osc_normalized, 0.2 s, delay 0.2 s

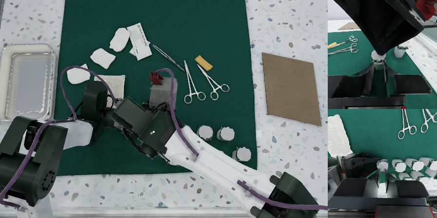R 300 28 83, 47 -7 -88, -11 -99 2, 13. L 304 45 27, -17 -98 -7, -99 17 2, 27. Camera 160 8 843, 24 2 -97, 0 -100 -2

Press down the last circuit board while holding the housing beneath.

[-0.003, -0.002, -0.043, -0.001, 0.004, 0.000, 0.72, 0.000, 0.000, 0.000, 0.000, 0.000, 0.000, 0.66]
